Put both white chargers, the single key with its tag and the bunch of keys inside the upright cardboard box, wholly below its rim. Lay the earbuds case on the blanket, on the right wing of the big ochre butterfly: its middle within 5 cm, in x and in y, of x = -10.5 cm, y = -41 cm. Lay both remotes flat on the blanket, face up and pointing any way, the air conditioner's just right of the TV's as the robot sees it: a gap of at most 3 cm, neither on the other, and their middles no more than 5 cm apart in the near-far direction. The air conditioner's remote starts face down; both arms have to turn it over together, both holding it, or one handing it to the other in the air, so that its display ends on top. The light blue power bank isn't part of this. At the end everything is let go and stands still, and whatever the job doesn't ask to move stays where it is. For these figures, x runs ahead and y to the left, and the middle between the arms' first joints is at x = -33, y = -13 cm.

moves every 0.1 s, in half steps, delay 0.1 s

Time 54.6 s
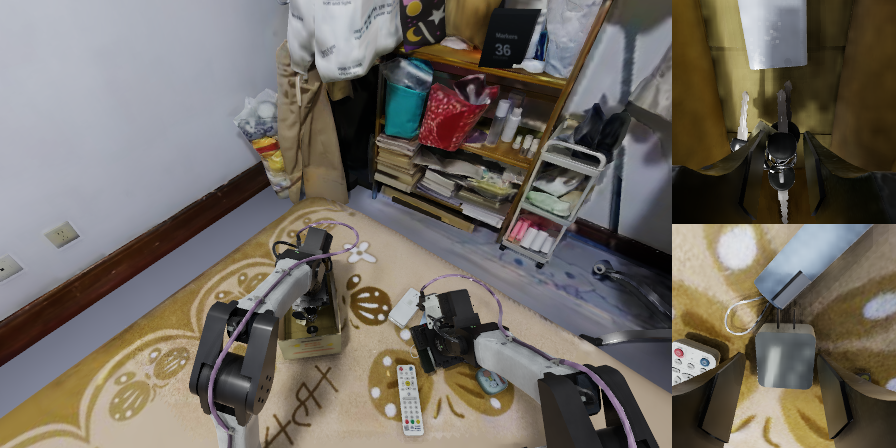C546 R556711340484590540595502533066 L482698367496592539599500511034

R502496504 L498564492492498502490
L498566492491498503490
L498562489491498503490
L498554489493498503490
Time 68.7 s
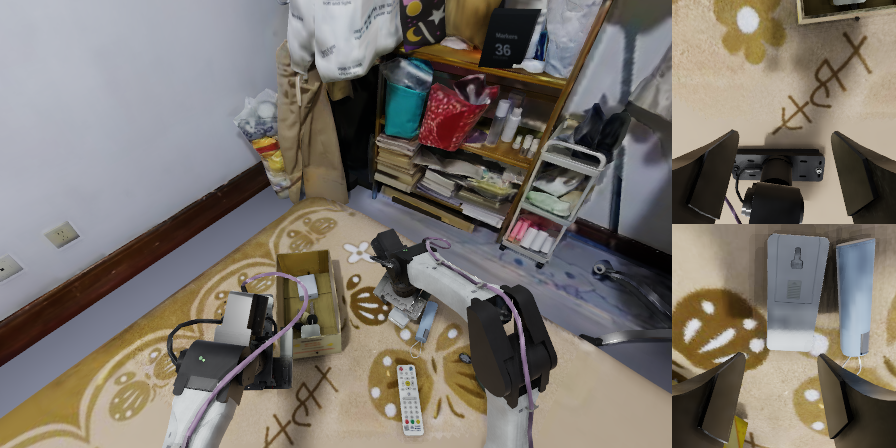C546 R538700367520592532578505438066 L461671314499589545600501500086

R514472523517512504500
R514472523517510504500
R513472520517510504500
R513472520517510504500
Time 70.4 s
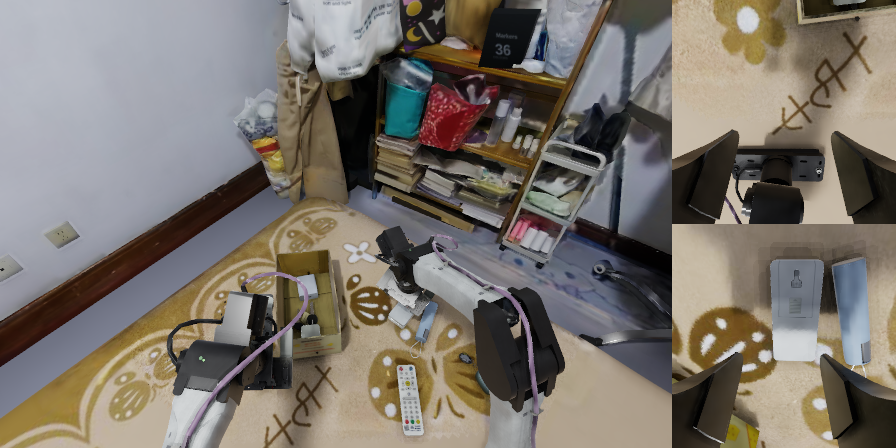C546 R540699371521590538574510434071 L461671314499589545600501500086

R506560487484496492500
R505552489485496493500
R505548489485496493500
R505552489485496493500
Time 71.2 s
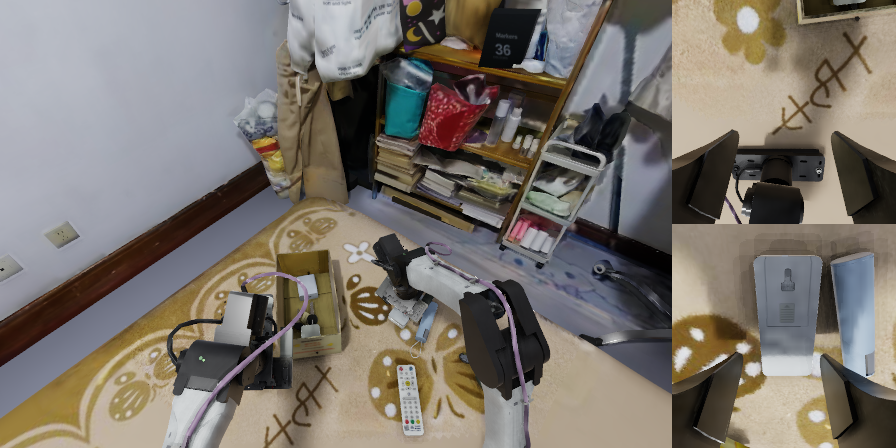C546 R540707370524592531575503433071 L461671314499589545600501500086

R504534493489496495500
R504530493491496496500
R504530493491496496500
R503530492491496496500
R503530492489496495500
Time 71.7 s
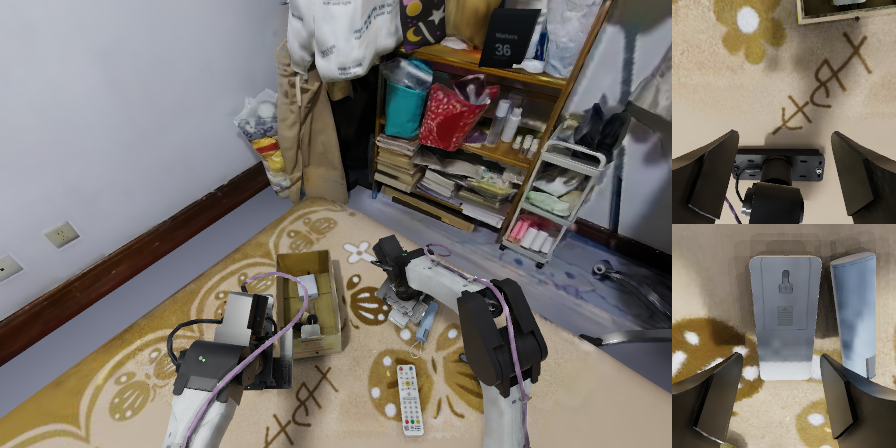C546 R541708370525592531574502433071 L461671314499589545600501500086

R503528492491496496500
R500516496493496496500
hold
hold
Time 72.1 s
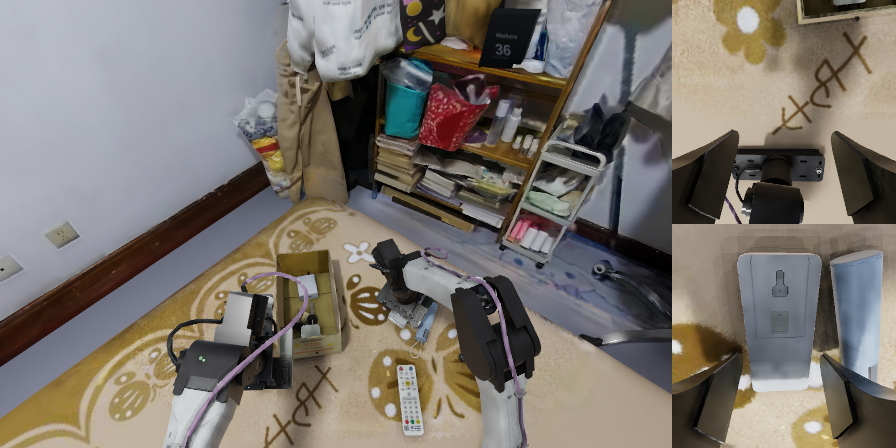C546 R541712369526593527575498434071 L461671314499589545600501500086

R498496503
R498496503
R496498502
R497498501
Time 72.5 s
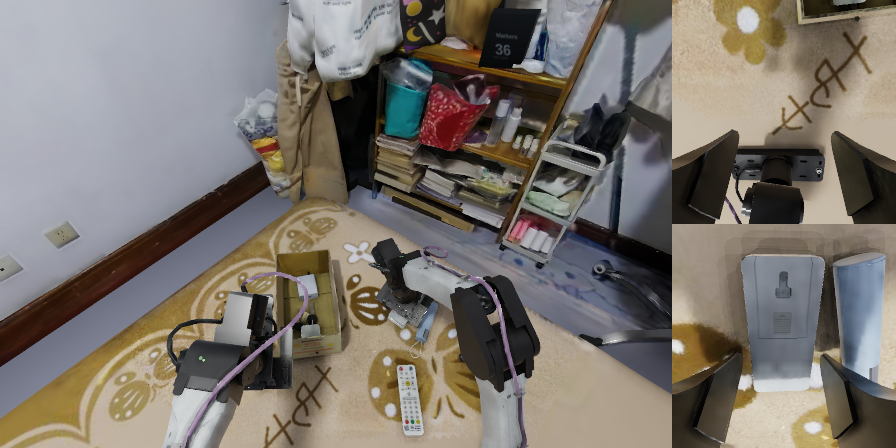C546 R541712369526593528576498435071 L461671314499589545600501500086

hold
hold
hold
R501500498500502500460
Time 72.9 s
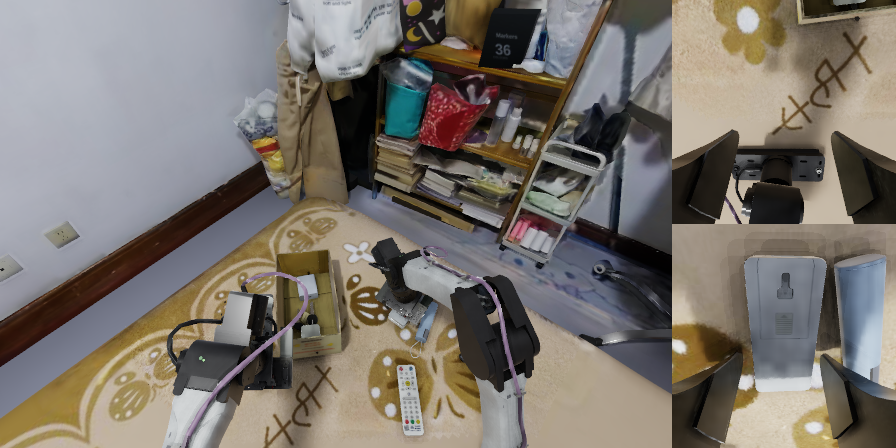C546 R541711369526592528576499435071 L461671314499589545600501500086

R501500498500502500460
R501500498500502500460
R501500498499500502460
R501500498499500502460
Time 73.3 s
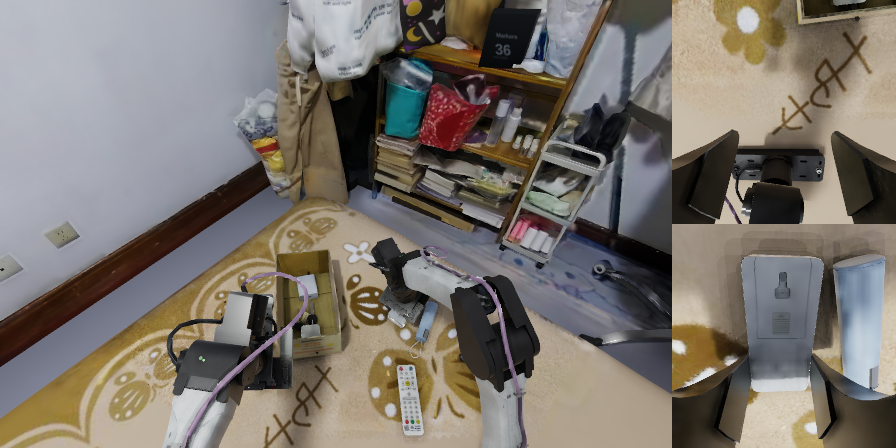C546 R541711369526592528576498435050 L461671314499589545600501500086

R501500498499500502460
R498482499505500503490 L513496506499500490500
R498462499508500505490 L523494512499500480500
R496434495516498513490 L537488519500502467500
R494406491524496518490 L551480528501502458500
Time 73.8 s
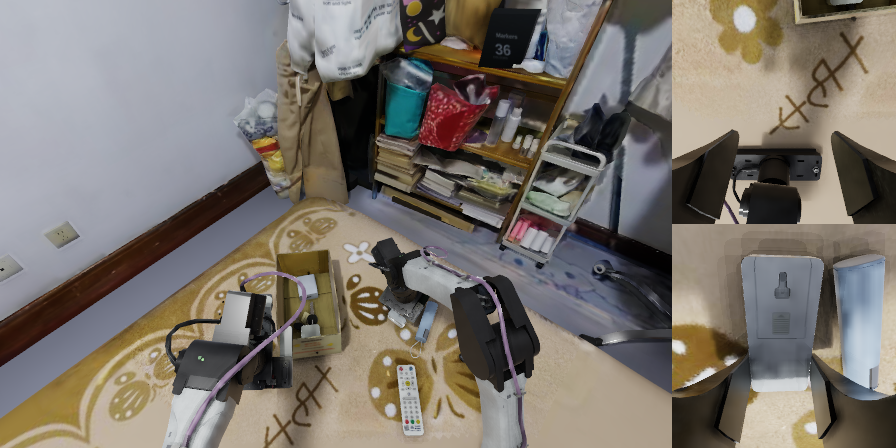C546 R541711369526592528576499435050 L461672314502590544600497501086

R494406491523496520490 L548478526504504464500
R484412487525492531490 L556470531504506460500
R476432478522486540490 L559466533506504454500
R472442465519480548490 L565462540508502448500
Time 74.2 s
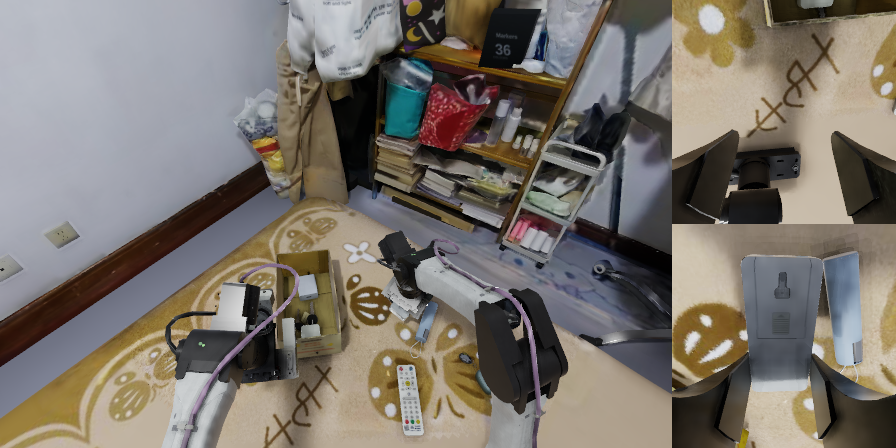C546 R541700367519591537576510435050 L467672317517590541598481501086

R464434472522476555490 L569460540507504445500
R455422481529474559490 L574458540506504442500
R451420483532472561490 L574456540506504442500
R449420479532472561490 L574454540507504441500
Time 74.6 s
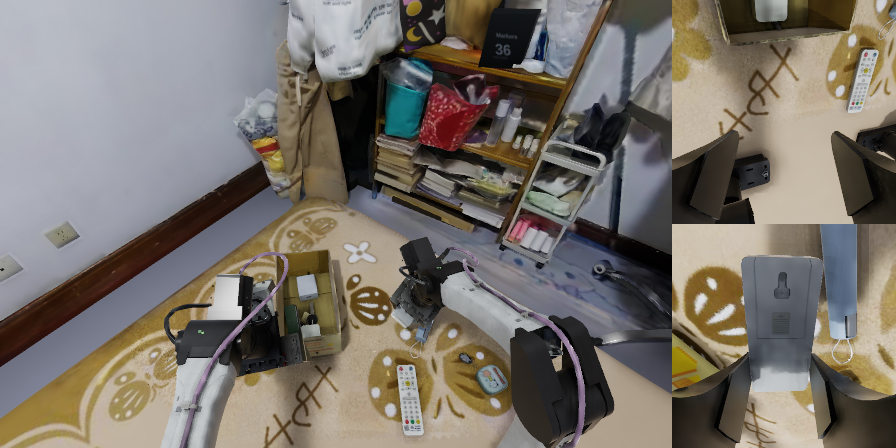C546 R540693360495590543575532442050 L476670322539582541590456502086

R446418480532470561490 L573454538506504439500
R446416480535470560490 L572458537503506440500
R445412479536470562490 L572466532501506439500
R447410475536468562490 L571470529499506440500
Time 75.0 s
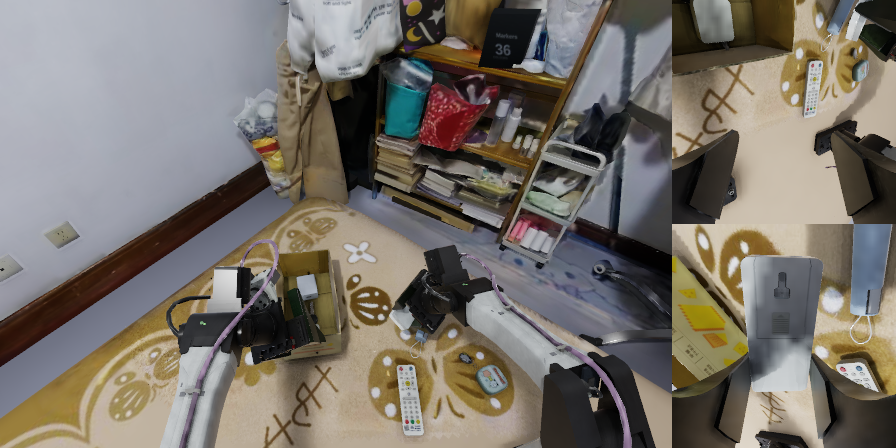C546 R536686355471582549568553450050 L485665328558569543576435501086

R447406475538468563490 L570468528499506440500
R447402475538468563490 L570462531501506439500
R447400471538468563490 L570462531501506439500
R448396469540468564490 L570460531501508439500
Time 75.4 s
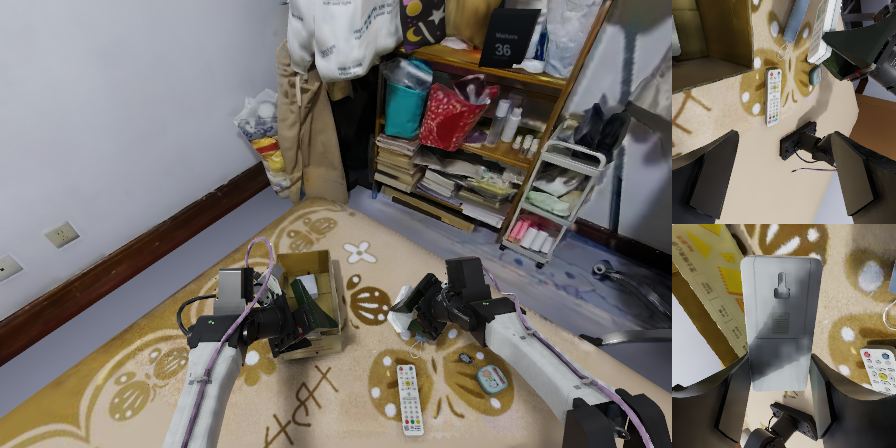C546 R533680351452570552559570460050 L491664333571555544560420503086

R451394466540468564490 L571456529503510440500
R453392462540468564490 L571452529503510440500
R454390461540468564490 L565450528504508443500
R461402468536472552490 L549452520505508456500
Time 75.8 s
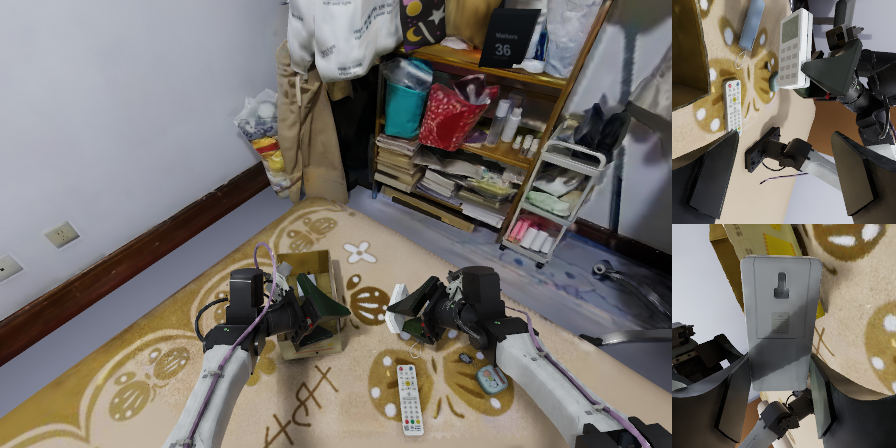C546 R528672346431548554539588472050 L501662338584533543534406506086

R467406467535474546490 L544452517507508459500
R473410468533476541490 L539456513509508463500
R477416466533478538490 L540464509507510467500
R479420465532478535490 L534468506505510470500
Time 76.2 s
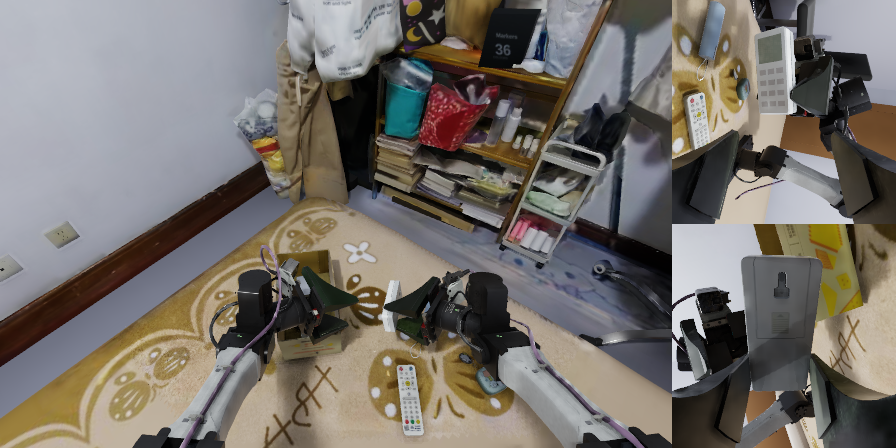C546 R525667345422534553527594478050 L506659342588520544519402505086

R483430470530480527490 L526468500507508478500
R486434470528482523490 L524472496506508483500
R487436468528482523490 L522478495505508484500
R488440464525482523490 L523486498504508483500
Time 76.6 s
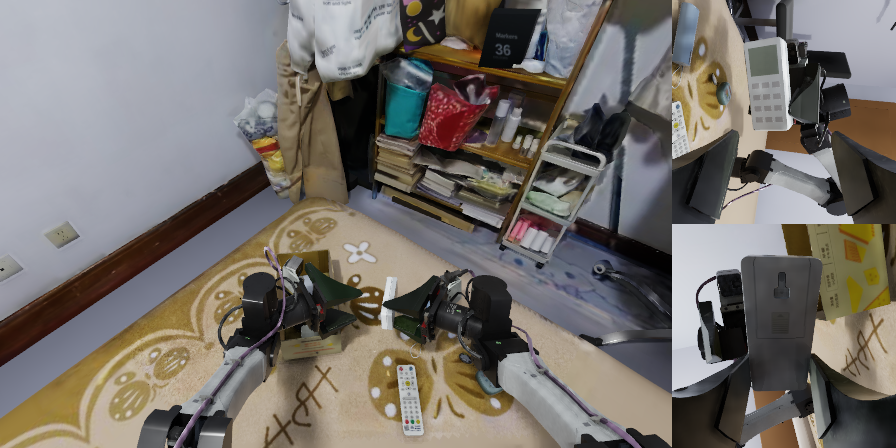C546 R524663344418524552518597483050 L508656344589510544509400503086

R489442462525482523490 L523492498501508484500
R489442465526482522490 L521488497503506485500
R490446467527484517490 L518486495505506489500
R493454470525486513490 L513488494505504492500
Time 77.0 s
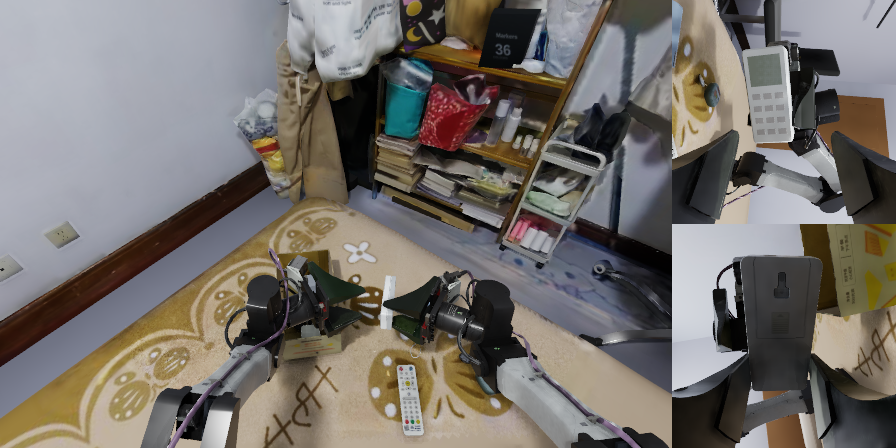C546 R523660342416516551511598486050 L511656345590504543503400504086

R495460471522486510490 L510494495503504495500
R495466471519486507490 L509498494
R495468471520486506490 L509500494
R497472475518488505490 L509502494
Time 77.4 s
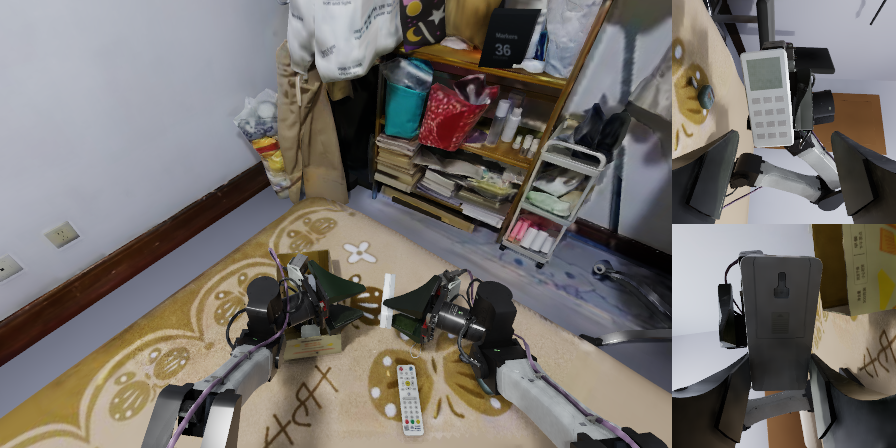C546 R522658341414512549508599489050 L511654345591501542500400502086

R498474482517492504490 L508504495
R498482492511496502490 L505504496
R499490497506498502490
hold
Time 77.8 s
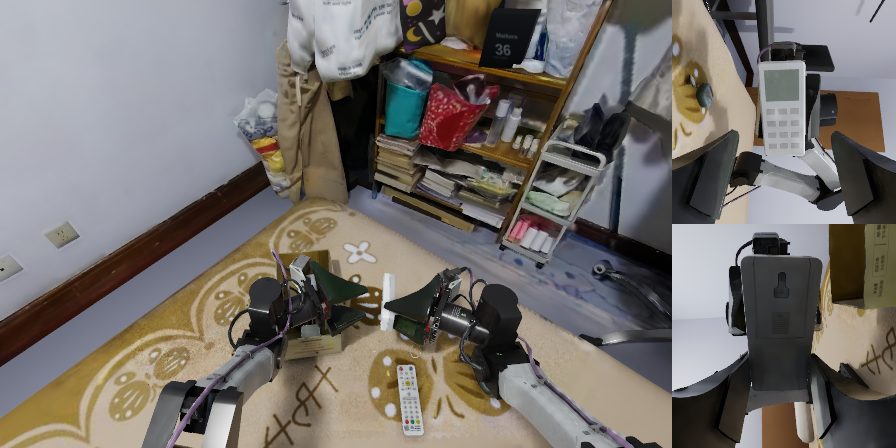C546 R522654339412507546506600496050 L512654344591501541500400502086

hold
R501504503
R501506503
R501506503
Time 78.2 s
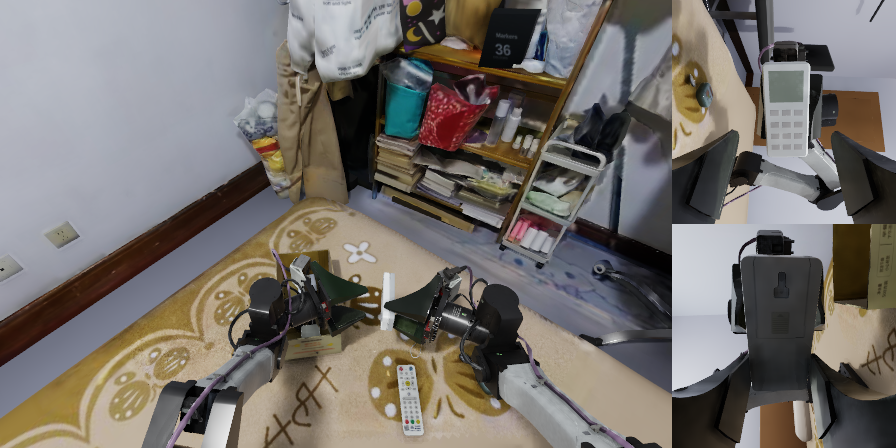C546 R522654338411506546506600497050 L512654344591501541500400502086

R501504503
R501502503
R500502504
R501502503
R501502503
R501502503 L519500503497500498500
R501502503 L537500505495500497500
L533500507495498497500
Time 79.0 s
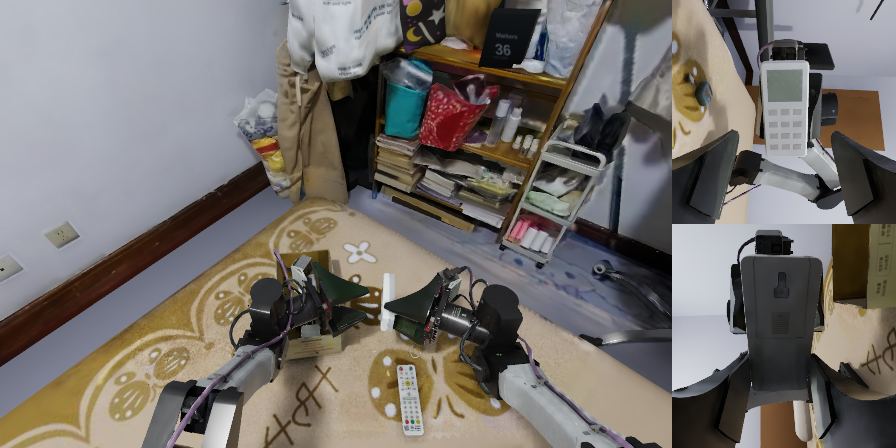C546 R522654338411506546506600497050 L515655342593501538500400503086

L529496521498494496495
L523490531500490496495
L526488533502490497500
L520482532504490498500
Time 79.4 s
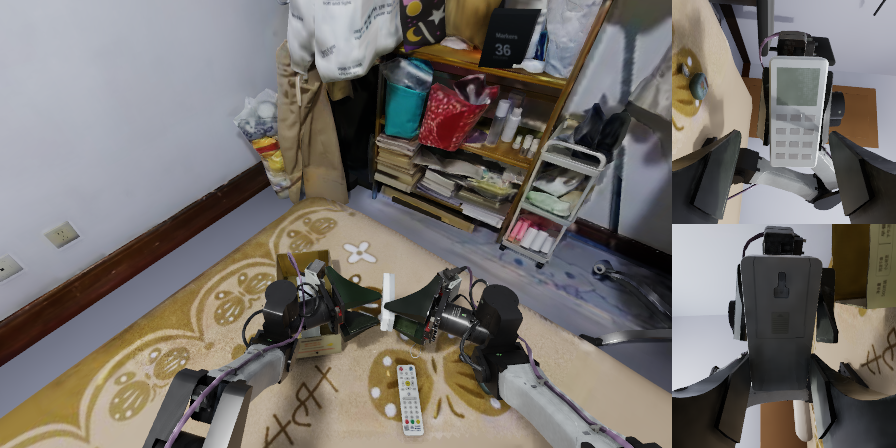C546 R522654338411506546506600497050 L519657342593502536499400508082

L516474534507490497492
L513472535509490497492
L516476534507492497495
L516478534507492497500
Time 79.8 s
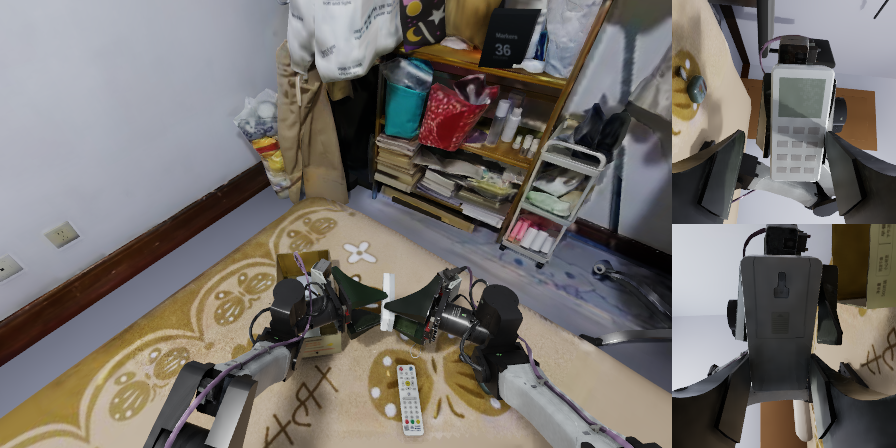C546 R522654338411507546506600497050 L522657343593502537499400508074

L517476532507492497500
L514476530508492498500
L508476529508492498500
L504478527508492498500
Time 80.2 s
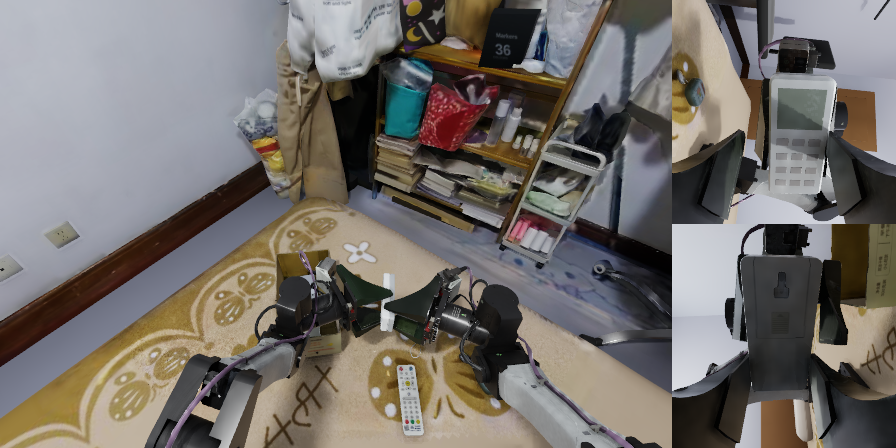C546 R522654338411507546506600497050 L525657344593502537499400508074

L503480525507492497500
L501480524507492497500
L501480524507492497500
L502478523507494497500
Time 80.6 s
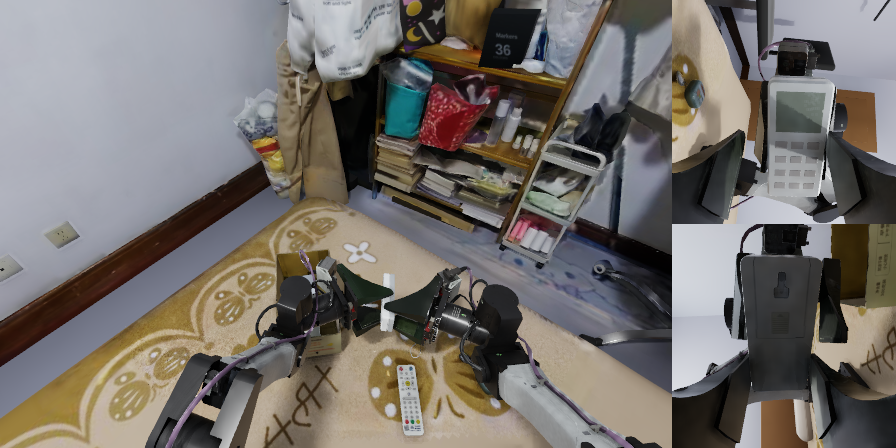C546 R522654338411507546506600497050 L525657345592502538499400508074

L501480520507494497500
L500486512506496499500
L498494506
hold
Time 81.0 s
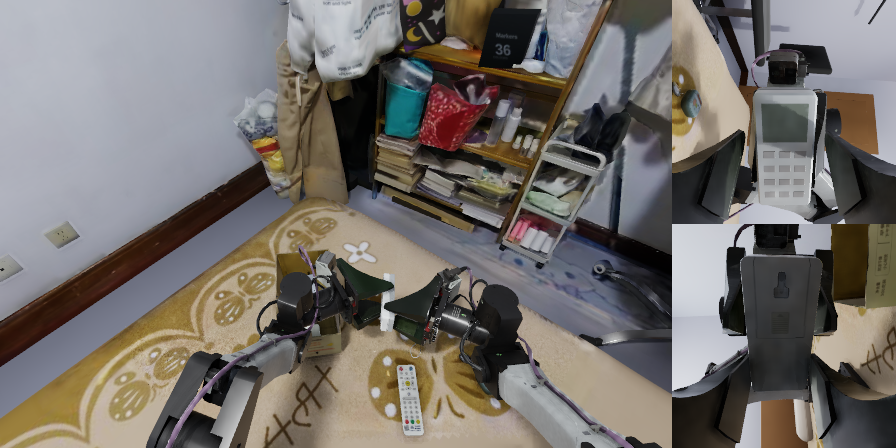C546 R522654338411507546506600497050 L525655347592500540498400505074

hold
hold
hold
hold
L500502500500500500460
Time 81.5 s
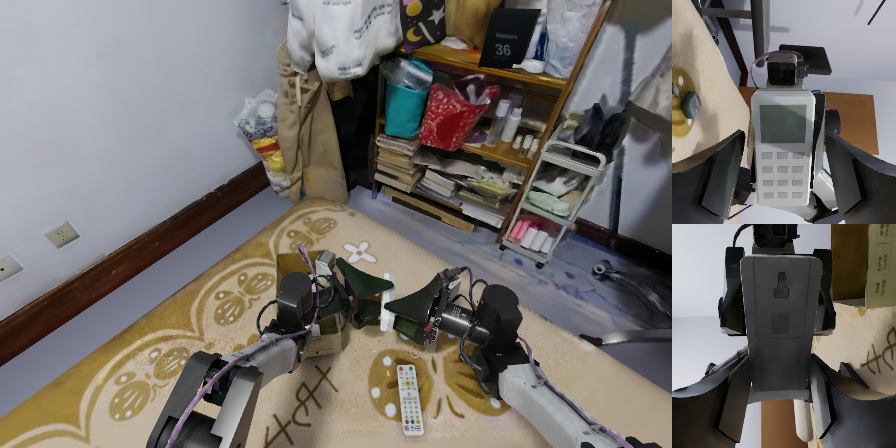C546 R522654338411507546506600497050 L525654348592500540498400505074

L500502500500500500460
L500502500500500500460
L500500500500500500460
L500500500500500500460
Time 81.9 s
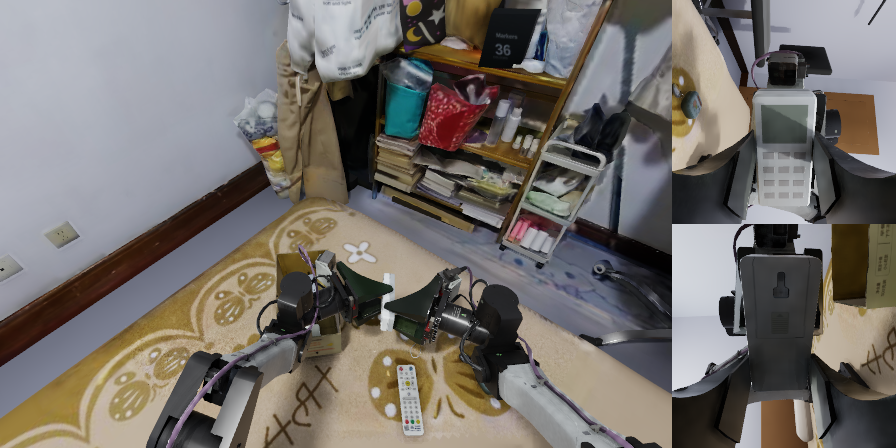C546 R522654338411507546506600497050 L525654348592500540498400505049

L500500500500500500460
hold
hold
R500500500500500500521
R499500502500500500521
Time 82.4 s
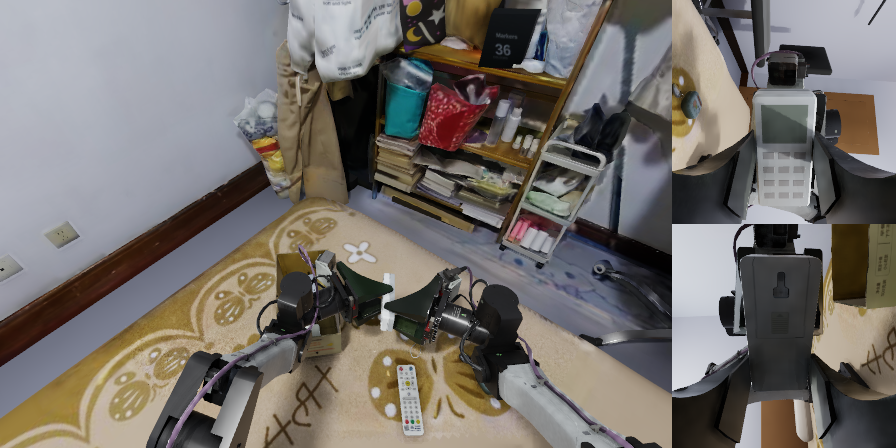C546 R522654338411507546506600497051 L525654348592500540498400505049

R500500500500500500519
hold
hold
hold
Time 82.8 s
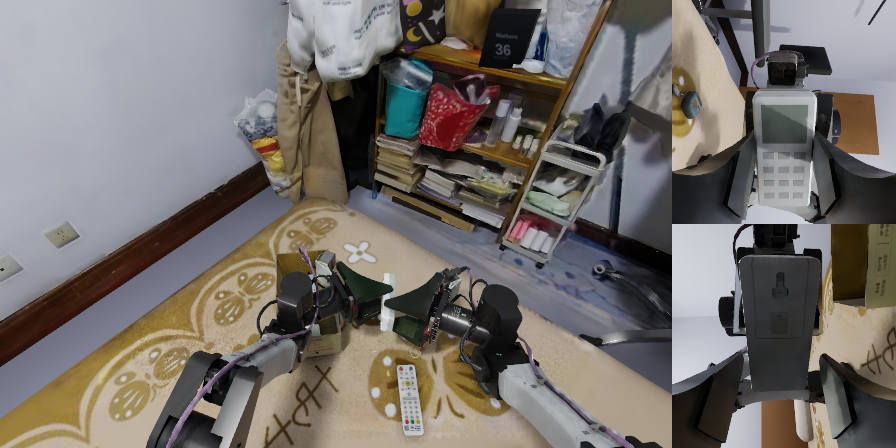C546 R522654338411507546506600496070 L525654348592500540498400505049

hold
R522500514501510498500
R544500528501518498500
R569500540500528500500
R578498541500530500500
R568498534501526498500
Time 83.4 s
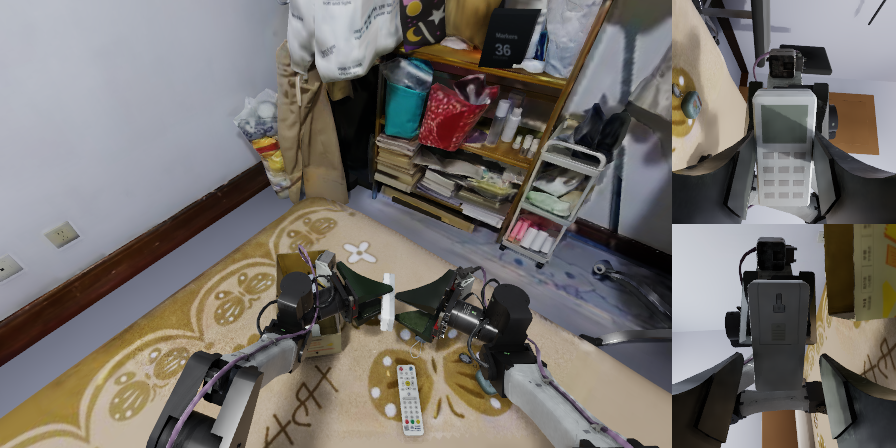C546 R529654343417507555505600495070 L525654348592500540498400505049

R568498527501526498500 L505508496500500507490
R571498527501526498500 L511518490500500514490
R580498528503530499500 L516526486501498520490
R583496523503530499500 L522530481503498528490
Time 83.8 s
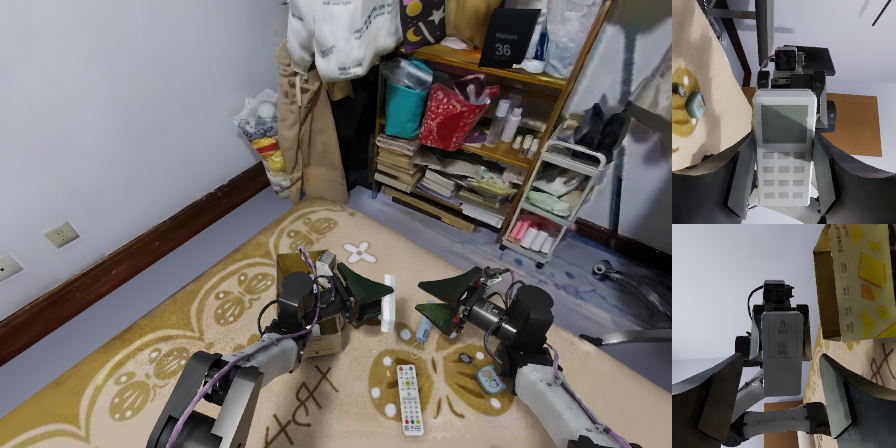C546 R544655350429508570504600494070 L526658347591505540502400506049

R585496519503530499500 L524528477507498533490
R585496516503530499500 L522526476511498535490
R583496511504530498500 L522528476509496537490
R584496506504528498500 L521536475508496539490
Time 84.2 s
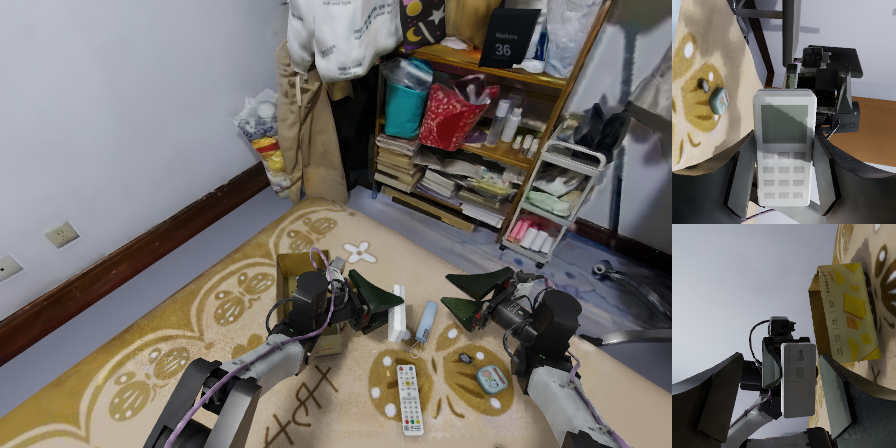C546 R557655353441508580503600493070 L531662345590516541515401505049

R585496505502530497500 L518538476507496540490
R585496500502530497500 L520542473508496546490
R584496499501530498500 L523546472511494550490
R556496498504518498500 L512532477509496537490
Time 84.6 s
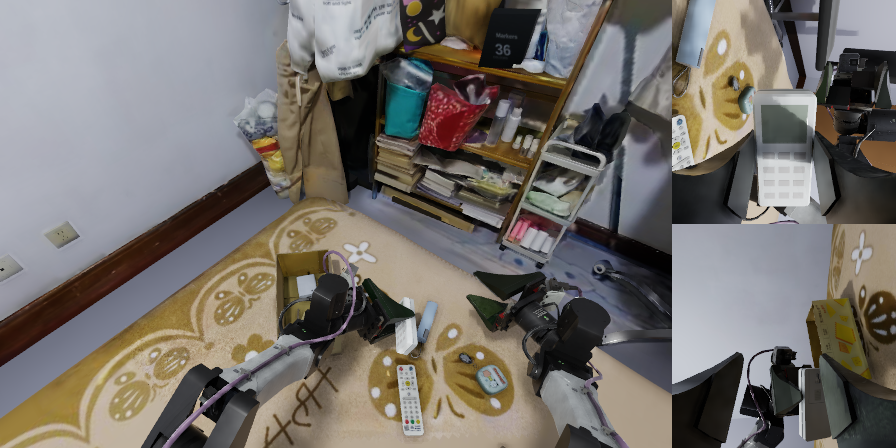C546 R574655355458508591502600492070 L537671341584535542537407503049

R527496498504508498500 L510536478510496540490
R503496499 L511540479510494544490
R498494499 L522544476511494550490
R497494501 L528552468510496554490
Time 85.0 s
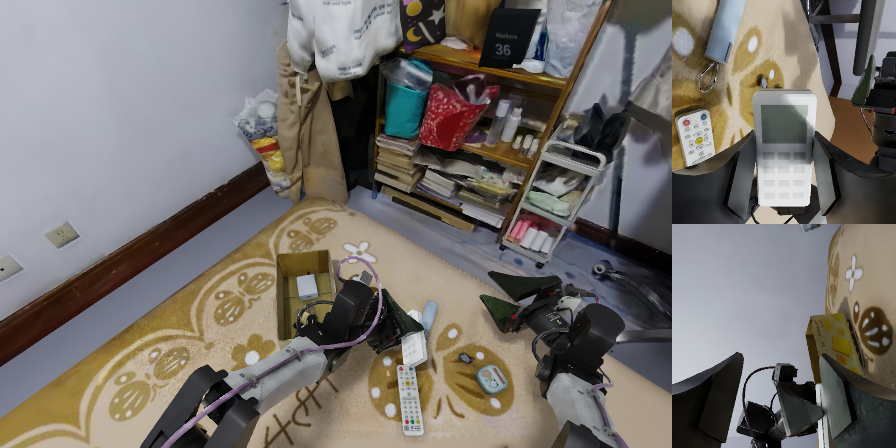C546 R577655355462508592501600492070 L541676336575548544554416499049

R498494499 L522568474507494559490
R497494501 L512582477505490563490
R498496499 L510584478504490564490
R498496499 L506580475507490564490
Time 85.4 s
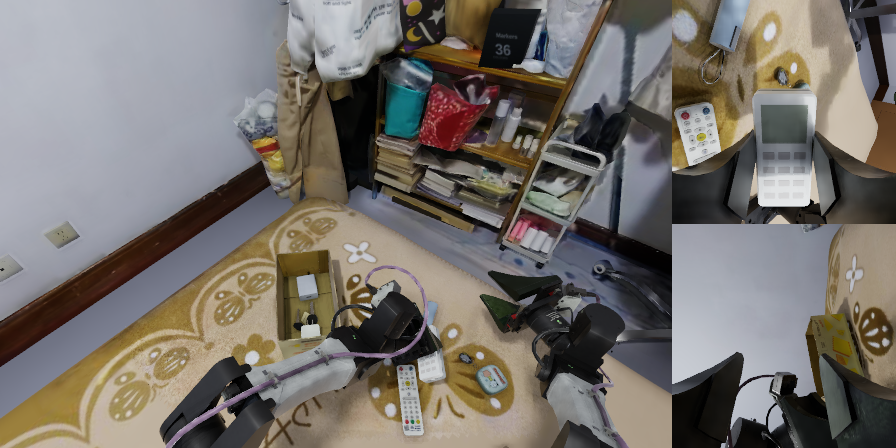C546 R577655355462507592502600493070 L549685331561564547573432497049

L506576475507490564490
L501572477508490562490
L488554485506492549490
L482548488504490545490
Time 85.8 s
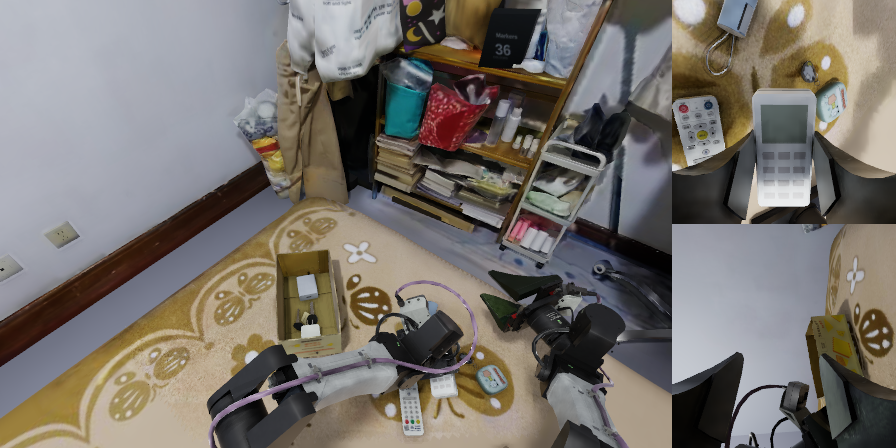C546 R577654355463507592502600494070 L555693327545574550587450495049

L479542489503490543490
L486542489503492540490
L486542481501494536490
L475534487499494531490
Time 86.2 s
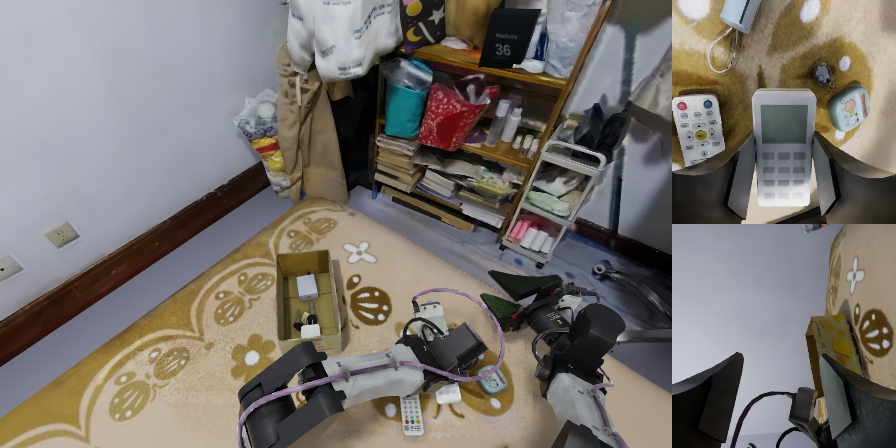C546 R577654355463507592502600494070 L558698326532579553594465496049

L473528490500494526490
L475522491501494524490
L480524487500496526490
L484528485500496526490
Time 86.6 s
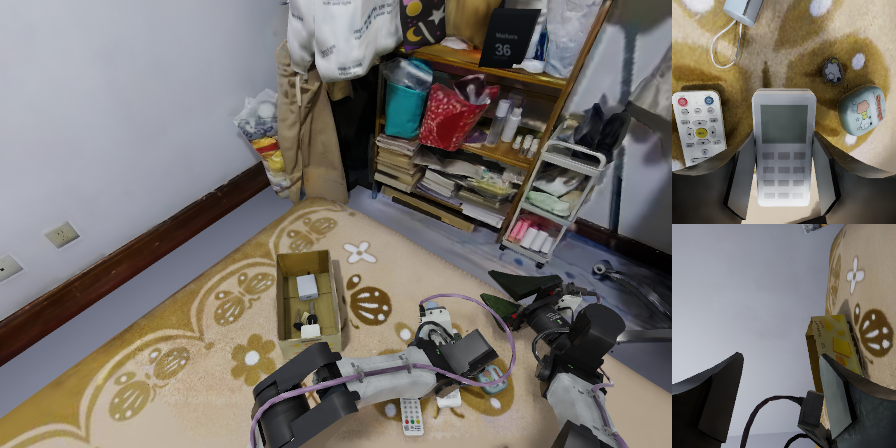C546 R577654355463507592502600494070 L558700325526580554596471497049

L481530485499496528490
L475528487500496526490
L470522490499496523490
L468516491500496519490
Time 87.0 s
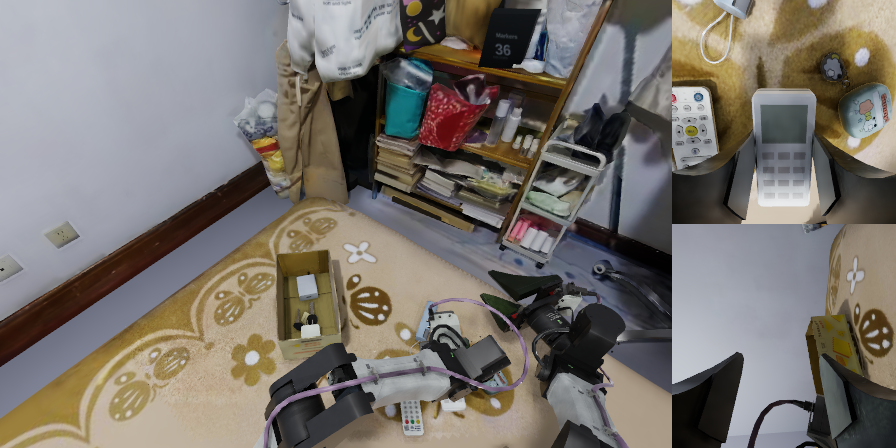C546 R577654355463507592502600494070 L560703324521581554597477497049

L468512494499496516490
L471512493499498516490
L471512493499498516490
L475512494499498513490
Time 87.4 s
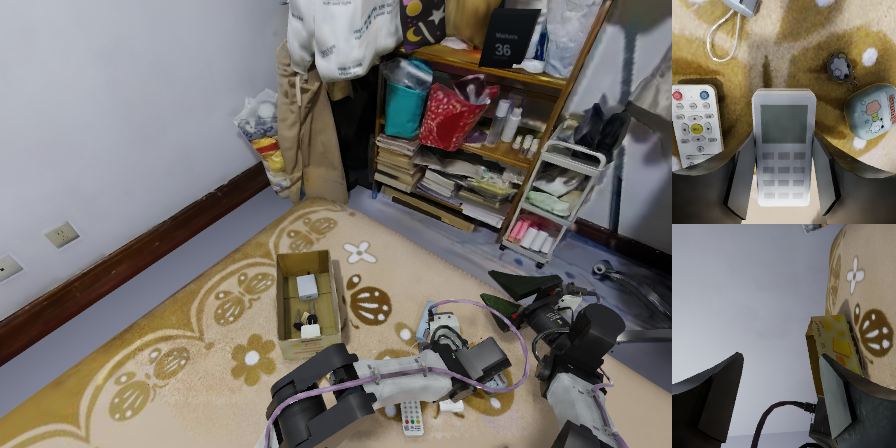C546 R577654355462507592502600494070 L558703324518582554598480498049

L482510495499498509490
L488506497498500506490
L494504498
hold
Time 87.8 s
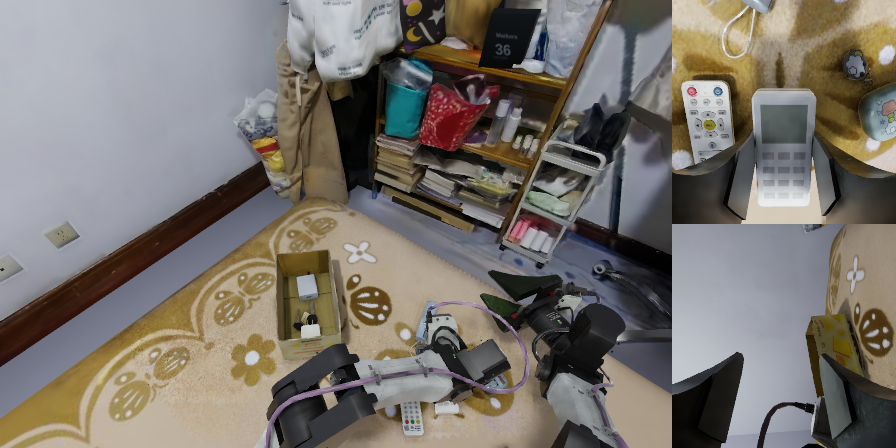C546 R577654355462507592502600494070 L556704323515583554599483499049

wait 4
L503516499502500501490
L503530499502500504490
L501546498503498507490
L500552500500500507490
